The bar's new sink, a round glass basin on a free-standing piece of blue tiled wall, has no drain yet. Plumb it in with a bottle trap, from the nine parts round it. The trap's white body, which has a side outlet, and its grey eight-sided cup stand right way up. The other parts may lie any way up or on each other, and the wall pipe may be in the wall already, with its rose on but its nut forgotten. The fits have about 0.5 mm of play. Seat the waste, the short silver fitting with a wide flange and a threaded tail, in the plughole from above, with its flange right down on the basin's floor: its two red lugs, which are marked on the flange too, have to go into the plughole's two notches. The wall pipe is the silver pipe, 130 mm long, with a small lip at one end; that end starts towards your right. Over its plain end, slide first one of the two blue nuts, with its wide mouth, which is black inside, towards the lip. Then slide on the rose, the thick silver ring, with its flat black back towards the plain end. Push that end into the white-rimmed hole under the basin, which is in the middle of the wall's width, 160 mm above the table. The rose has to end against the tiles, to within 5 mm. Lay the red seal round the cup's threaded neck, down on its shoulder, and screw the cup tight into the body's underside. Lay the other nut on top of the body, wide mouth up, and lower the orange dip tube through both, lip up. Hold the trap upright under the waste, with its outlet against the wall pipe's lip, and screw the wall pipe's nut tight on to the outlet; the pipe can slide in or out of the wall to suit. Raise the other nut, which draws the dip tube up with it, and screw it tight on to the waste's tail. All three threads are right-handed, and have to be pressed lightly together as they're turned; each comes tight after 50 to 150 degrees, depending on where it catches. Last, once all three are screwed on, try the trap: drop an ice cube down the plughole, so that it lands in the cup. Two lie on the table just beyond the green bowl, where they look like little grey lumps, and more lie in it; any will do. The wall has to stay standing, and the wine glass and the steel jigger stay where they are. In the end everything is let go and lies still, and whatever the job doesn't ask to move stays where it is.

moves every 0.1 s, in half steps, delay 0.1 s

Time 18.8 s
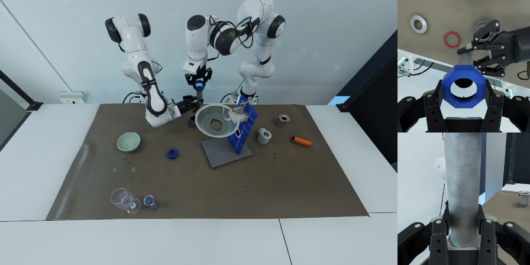C554 R505673444585492552552504415037e409591482 L501646439505597522405511472060e587589501

L504500502
L504500504
L504500504
L504500504
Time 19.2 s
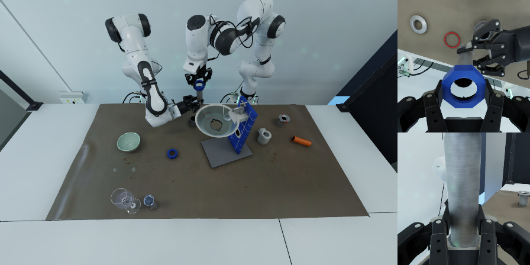C554 R505673444585492552552504415037e409591482 L501646439505597522405511472060e587589501

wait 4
L500508504
L501516508
L501526510
L501534512
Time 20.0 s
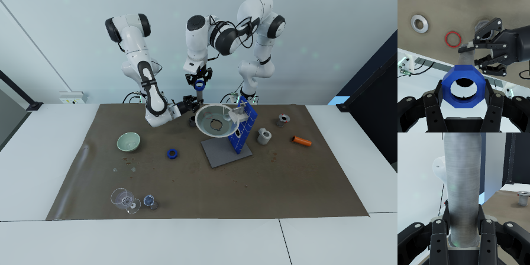C554 R505673444585492552552504415037e409591482 L501647440506597523405512472060e587589501

L501536510
L499536508
L498530502
L498526500
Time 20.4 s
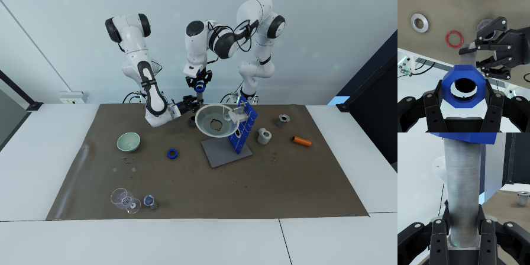C554 R505673444585492552552504415037e409591482 L501651441507597524405514473060e587589501

L500522500
L500520502
L501516508
L501512512
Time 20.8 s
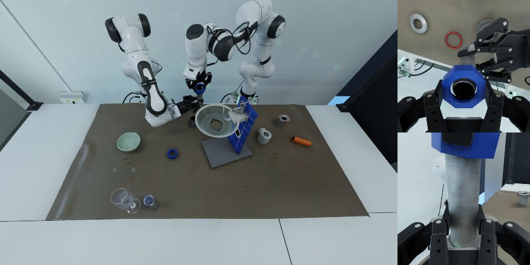C554 R505673444585492552552504415037e409591482 L501653441507597524405514472060e587589501

L502508516
L502504520
L502504520
L502504520499500506490
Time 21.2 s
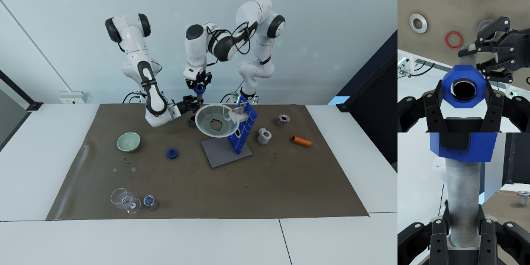C554 R505673443585492552552504415037e409591482 L501654441508597524405514473060e587588502

L502506516501500506490
L502508516
L501510512499500506490
L501510508497500506490
